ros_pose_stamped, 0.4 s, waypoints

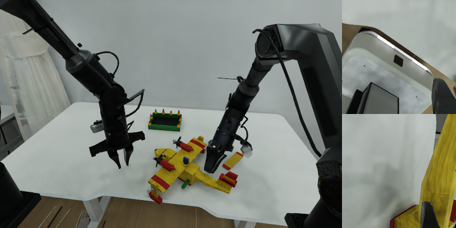R 222 -139 72, -62 36 -70, -62 32 71, 40. L 178 124 119, -1 -1 -100, 58 -82 0, 18. Camera -175 -57 511, 85 9 -52, 11 -99 0
right_pose: {position: {x: 0.2216, y: -0.1394, z: 0.0721}, orientation: {x: 0.475, y: -0.791, z: -0.338, w: 0.188}}
right_gripper: {position: 0.0401}
left_pose: {position: {x: 0.1780, y: 0.1237, z: 0.1192}, orientation: {x: 0.953, y: 0.302, z: -0.007, w: 0.000}}
left_gripper: {position: 0.0175}

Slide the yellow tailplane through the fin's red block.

right_pose: {position: {x: 0.2333, y: -0.1569, z: 0.1134}, orientation: {x: 0.671, y: -0.684, z: -0.263, w: 0.117}}
right_gripper: {position: 0.0599}
left_pose: {position: {x: 0.1778, y: 0.1235, z: 0.1192}, orientation: {x: 0.953, y: 0.302, z: -0.007, w: 0.000}}
left_gripper: {position: 0.0180}
